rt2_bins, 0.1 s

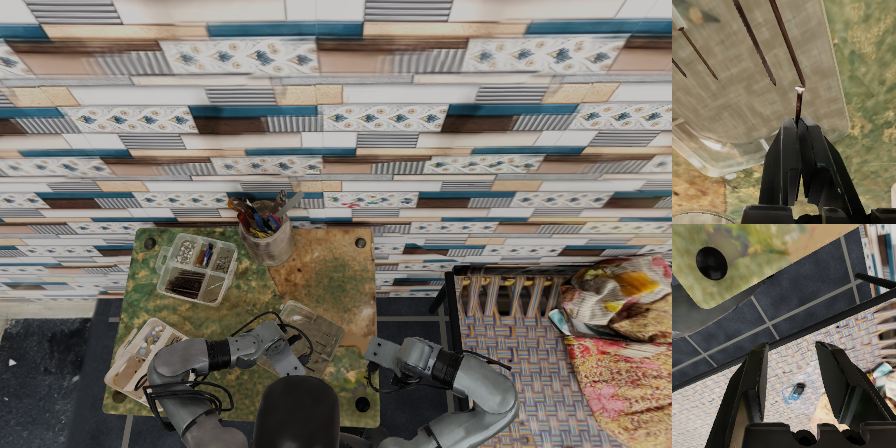R 182 -177 96, -2 0 -100, 90 -44 -2, 35. L 226 106 37, -1 1 -100, -64 77 1, 2. Camera 29 -46 1142, 44 3 -90, 4 -100 -1

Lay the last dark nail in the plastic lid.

0 128 128 128 128 128 128 146 129 124 128 127 128 133 255
